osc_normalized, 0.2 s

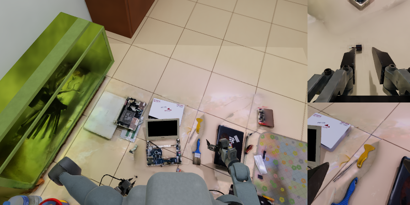R 417 -321 244, 78 23 -58, 28 -96 -2, 101. L 150 205 67, 53 -46 -71, -65 -76 1, 23. Camera 55 53 1538, 42 2 -91, 3 -100 -1

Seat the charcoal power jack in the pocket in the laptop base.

[0.000, 0.000, 0.000, 0.000, 0.000, 0.000, -1.00, -0.020, 0.005, -0.079, -0.171, -0.202, -0.002, 0.52]
